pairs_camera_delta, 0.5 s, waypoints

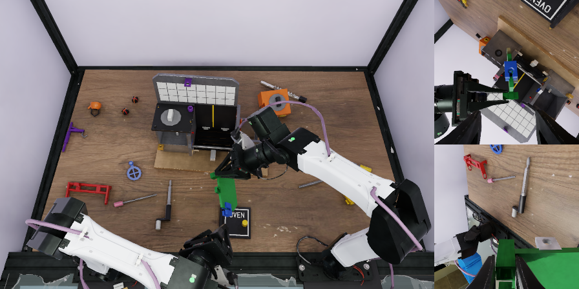R 11 74 871, -76 39 51, 64 34 69, 14. L -1 204 776, 30 -43 85, -80 38 47, 43. Camera 979, 1 -51 -86

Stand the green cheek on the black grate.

R: position x=-5 y=-4 z=-14 rotation rx=+0.5 ry=-2.6 rz=+1.0 grip=-14 | L: position x=+1 y=-1 z=-1 rotation rx=+0.4 ry=+0.1 rz=+0.1 grip=-1
